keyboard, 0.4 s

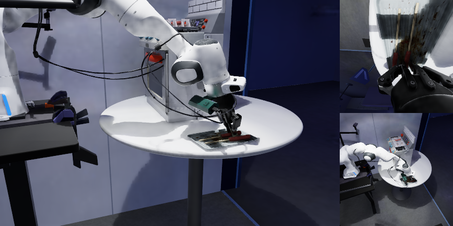R 223 346 897, 33 94 14, -39 0 92, 21. Camera 367, 0 29 96, 100 0 0

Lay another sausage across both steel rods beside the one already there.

> d1 x9
